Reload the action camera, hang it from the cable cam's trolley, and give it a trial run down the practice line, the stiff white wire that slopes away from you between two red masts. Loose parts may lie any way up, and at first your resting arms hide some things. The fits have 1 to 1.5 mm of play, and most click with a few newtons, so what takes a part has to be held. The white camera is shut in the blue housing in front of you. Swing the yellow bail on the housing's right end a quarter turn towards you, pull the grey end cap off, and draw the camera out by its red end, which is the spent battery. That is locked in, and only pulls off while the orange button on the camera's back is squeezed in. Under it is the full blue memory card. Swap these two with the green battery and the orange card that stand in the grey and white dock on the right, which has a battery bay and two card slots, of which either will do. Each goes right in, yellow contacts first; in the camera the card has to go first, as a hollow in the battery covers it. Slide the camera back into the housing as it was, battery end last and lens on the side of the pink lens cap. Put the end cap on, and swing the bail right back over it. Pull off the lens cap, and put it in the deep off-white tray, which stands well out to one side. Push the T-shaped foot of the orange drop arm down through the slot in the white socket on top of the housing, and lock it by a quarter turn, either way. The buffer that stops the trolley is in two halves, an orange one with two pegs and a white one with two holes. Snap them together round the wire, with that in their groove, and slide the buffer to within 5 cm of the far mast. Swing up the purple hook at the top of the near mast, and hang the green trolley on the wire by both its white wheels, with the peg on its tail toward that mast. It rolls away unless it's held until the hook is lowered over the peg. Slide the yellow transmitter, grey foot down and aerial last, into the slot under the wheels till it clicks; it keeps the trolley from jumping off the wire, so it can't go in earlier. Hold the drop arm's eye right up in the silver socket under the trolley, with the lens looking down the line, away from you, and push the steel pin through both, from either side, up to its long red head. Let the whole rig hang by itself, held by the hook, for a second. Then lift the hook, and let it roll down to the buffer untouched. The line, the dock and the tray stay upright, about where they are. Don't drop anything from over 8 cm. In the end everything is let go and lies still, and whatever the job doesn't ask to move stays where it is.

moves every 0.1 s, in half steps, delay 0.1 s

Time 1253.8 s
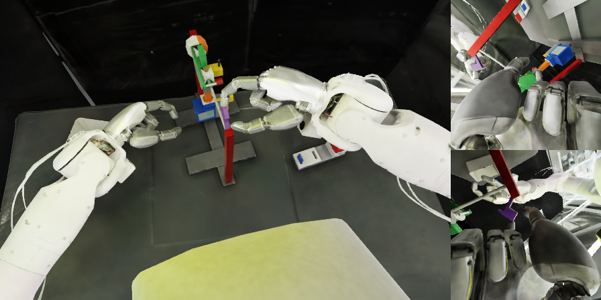C565 R502616323416551479540531414033e616604266 L470651337581556519471509595029e408623227

hold
hold
hold
hold
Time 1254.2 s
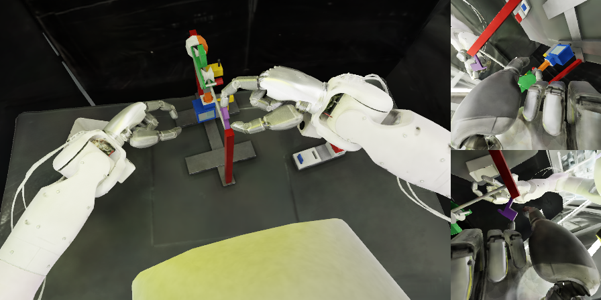C565 R502616323416551479540531414033e616604266 L470651337581556519471509595029e408623227

hold
hold
hold
hold
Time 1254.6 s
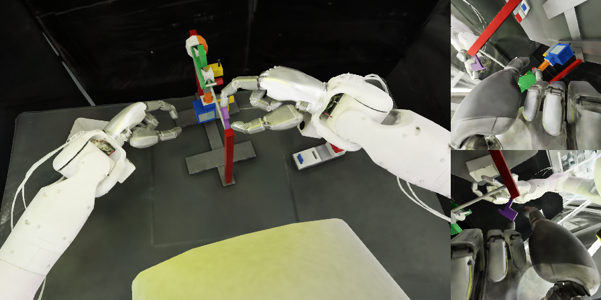C565 R502616323416551479540531414033e616604266 L470651337581556519471509595029e408623227

hold
hold
hold
hold
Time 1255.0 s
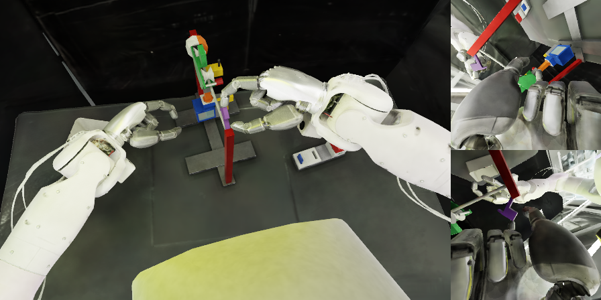C565 R502616323416551479540531414033e616604266 L470651337581556519471509595029e408623227

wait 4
R515488505
R532474513
R537470518
R533472518
R518484510
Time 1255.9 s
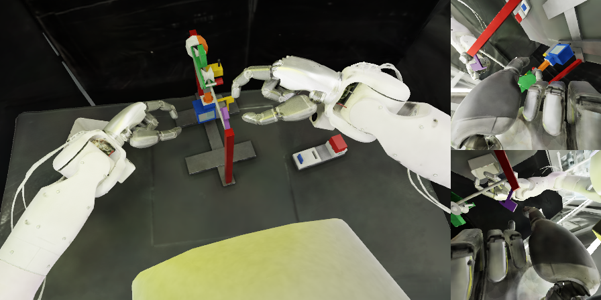C565 R508611325416551479540531414033e618602265 L470651337581556519471509595029e408623227

R505496503
hold
hold
hold
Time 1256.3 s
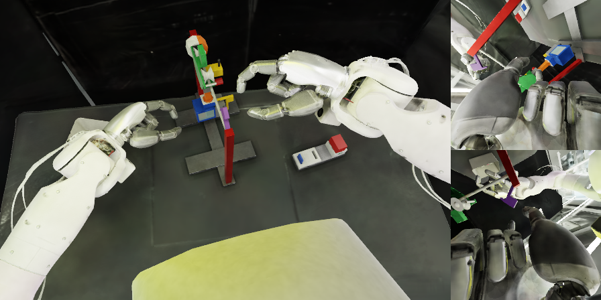C565 R510610326416551479540532414033e619601264 L470651337581556519471509595029e408623227

hold
hold
hold
hold
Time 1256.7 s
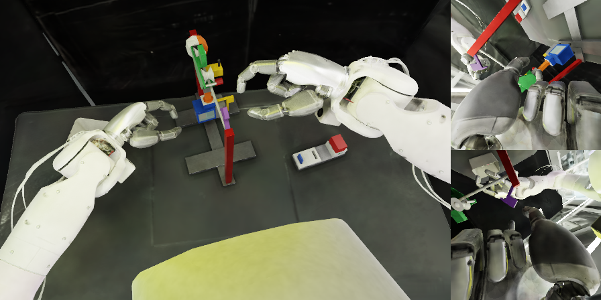C565 R510610326416551479540531414033e619601264 L470651337581556519471509595029e408623227

hold
hold
hold
hold
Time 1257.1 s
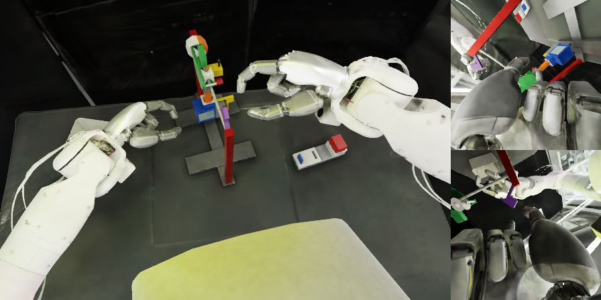C565 R510610326416551479540531414033e619601264 L470651337581556519471509595029e408623227

hold
hold
hold
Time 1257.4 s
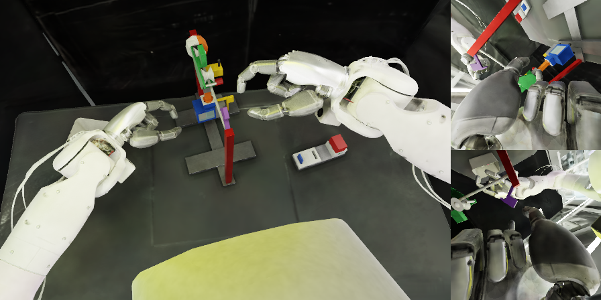C565 R510610326416551479540531414033e619601264 L470651337581556519471509595029e408623227

hold
hold
hold
hold
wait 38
done
